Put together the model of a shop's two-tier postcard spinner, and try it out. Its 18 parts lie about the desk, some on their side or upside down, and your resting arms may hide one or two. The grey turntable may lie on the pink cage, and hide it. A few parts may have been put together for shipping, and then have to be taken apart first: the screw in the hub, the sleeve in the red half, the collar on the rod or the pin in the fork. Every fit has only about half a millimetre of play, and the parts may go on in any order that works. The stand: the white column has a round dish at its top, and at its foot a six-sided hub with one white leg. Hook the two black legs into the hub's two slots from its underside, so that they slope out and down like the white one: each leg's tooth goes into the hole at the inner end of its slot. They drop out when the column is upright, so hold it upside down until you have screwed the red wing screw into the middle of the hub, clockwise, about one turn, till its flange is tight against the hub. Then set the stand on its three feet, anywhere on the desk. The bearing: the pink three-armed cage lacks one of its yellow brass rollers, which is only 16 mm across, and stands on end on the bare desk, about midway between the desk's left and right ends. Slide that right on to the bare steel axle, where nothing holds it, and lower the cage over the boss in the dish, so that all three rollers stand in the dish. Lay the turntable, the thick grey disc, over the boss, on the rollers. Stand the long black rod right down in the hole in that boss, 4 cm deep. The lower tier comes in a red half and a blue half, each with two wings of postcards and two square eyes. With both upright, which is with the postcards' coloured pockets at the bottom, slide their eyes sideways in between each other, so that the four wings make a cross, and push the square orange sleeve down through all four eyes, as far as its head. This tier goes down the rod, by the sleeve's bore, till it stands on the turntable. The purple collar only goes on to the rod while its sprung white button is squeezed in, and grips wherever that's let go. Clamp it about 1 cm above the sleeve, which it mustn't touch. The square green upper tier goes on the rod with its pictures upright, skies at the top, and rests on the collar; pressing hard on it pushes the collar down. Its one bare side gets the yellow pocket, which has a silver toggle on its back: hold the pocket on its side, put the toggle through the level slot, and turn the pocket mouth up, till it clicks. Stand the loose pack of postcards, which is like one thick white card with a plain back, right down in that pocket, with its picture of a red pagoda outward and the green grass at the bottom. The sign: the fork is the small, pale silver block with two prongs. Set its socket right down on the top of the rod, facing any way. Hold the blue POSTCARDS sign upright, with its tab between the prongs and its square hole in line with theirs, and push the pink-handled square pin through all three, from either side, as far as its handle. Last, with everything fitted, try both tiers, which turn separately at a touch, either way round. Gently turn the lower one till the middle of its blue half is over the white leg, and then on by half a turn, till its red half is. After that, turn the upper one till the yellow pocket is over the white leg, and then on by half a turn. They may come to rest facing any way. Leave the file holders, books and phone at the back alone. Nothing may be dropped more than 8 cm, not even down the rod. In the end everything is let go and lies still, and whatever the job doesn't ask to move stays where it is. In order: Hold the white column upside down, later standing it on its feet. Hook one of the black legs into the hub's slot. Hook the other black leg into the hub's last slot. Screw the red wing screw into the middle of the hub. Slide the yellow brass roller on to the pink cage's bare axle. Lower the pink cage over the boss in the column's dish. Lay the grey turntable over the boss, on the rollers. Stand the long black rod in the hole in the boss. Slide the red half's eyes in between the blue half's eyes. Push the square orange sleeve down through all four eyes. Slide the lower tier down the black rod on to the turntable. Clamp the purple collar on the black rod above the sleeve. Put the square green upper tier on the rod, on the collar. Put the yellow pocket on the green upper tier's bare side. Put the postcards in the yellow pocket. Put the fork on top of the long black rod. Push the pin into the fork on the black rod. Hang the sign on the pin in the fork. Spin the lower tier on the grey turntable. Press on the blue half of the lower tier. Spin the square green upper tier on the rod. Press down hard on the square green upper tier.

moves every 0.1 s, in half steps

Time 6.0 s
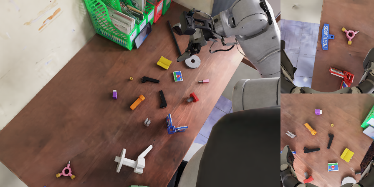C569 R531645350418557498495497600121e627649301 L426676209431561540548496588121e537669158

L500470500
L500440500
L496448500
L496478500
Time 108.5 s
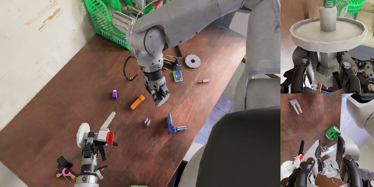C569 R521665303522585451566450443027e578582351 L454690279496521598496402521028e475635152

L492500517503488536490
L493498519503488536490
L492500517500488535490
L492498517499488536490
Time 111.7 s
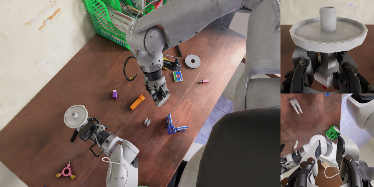C569 R521665303522585451566450443027e578582351 L436696296420500560560498580028e490648196

L504496502
L504496502
L504496502
hold
hold
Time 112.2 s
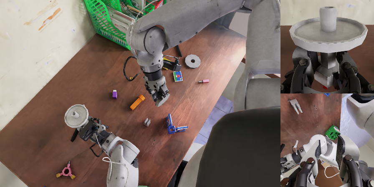C569 R521665303522585451566450443027e578582351 L437696297421499561561498579028e490648196

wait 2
L500506500
L500512500
L500512500500502500490
L500510500
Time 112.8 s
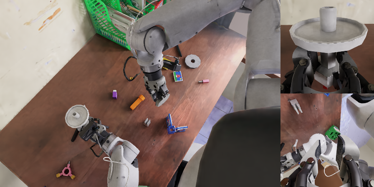C569 R521665303522585451566450443027e578582351 L437697297421499561561499579028e491648197

L499512498
L500512500
L500512500
L500512500
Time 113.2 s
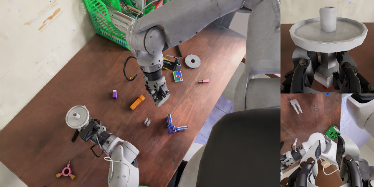C569 R521665303522585451566450443027e578582351 L436700297421499561561499579028e493649198

L505512497
L509510495
L507506496
L506506494
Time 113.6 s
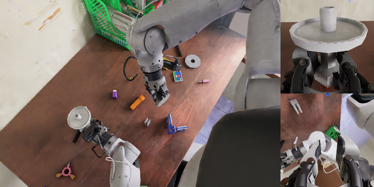C569 R521665303522585451566450443027e578582351 L438701296421499561562498579028e494650198

L507508493
L505508492
L505510492
L505514490
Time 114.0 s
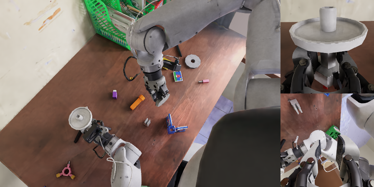C569 R521665303522585451566450443027e578582351 L439701296421498562562498579028e494651198

L504514491
L500512493
L499510494
L499508494
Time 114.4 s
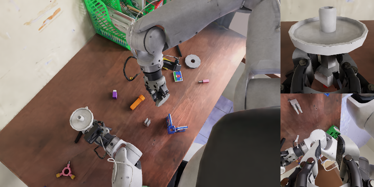C569 R521665303522585451566450443027e578582351 L440702295421498562562498579028e495651197

L499508494
L498506497
L498506497
L499504498
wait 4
L502504496
L504506495
L506508494
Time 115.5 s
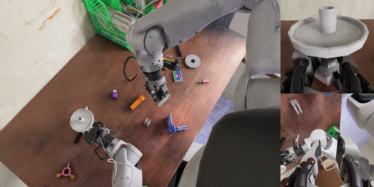C569 R521665303522585451566450443027e578582351 L440703294421498561562498579028e495651197

L506508494
L509508495
L507508493
L506508494
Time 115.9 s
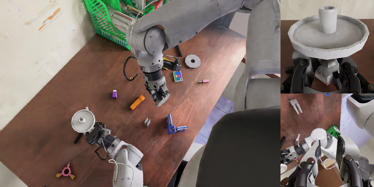C569 R521665303522585451566450443027e578582351 L441703294421498562562499579028e495652197

L502506496
L502506496
L502506496
L501506497
L501506497
L501506497
L501506497
L502502499500500500540
L500500500500500500540
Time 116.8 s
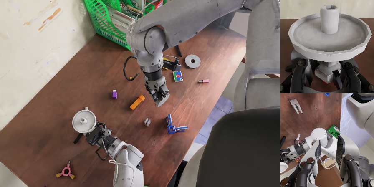C569 R521665303522585451566450443027e578582351 L441704293421499562562499579043e495652196

L518496487501500502540
L535496474501500502540
L543498471502502499540
L537496477502502499535
